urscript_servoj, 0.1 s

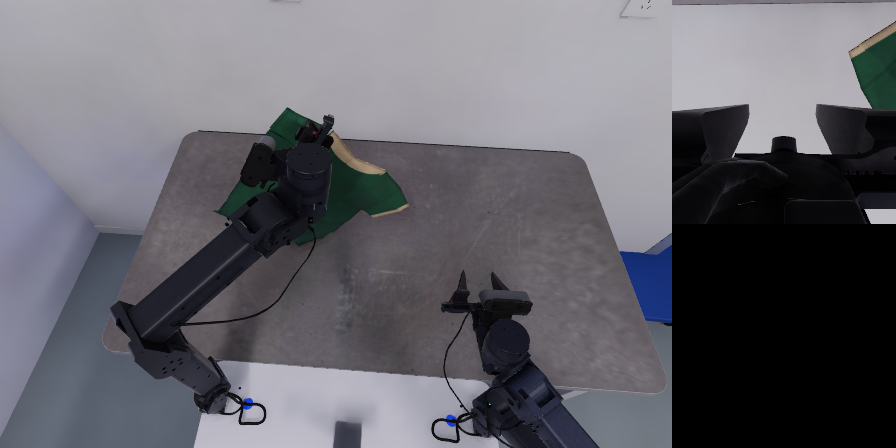R joints 34 19 19 -6 33 4, 247 -252 226, 99 4 -12, -3 100 2, 60. L joints -48 88 105 -21 -53 -65, 388 111 484, 99 12 -8, -12 46 -88, 12. Camera -138 25 972, 55 4 -83, 8 -100 1
servoj([0.5874, 0.3390, 0.3271, -0.1013, 0.5737, 0.0686]) # right
rq_move(80) # right
servoj([-0.8387, 1.5381, 1.8292, -0.3733, -0.9297, -1.1403]) # left
rq_move(221) # left

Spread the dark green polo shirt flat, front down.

rq_move(81) # right
rq_move(255) # left
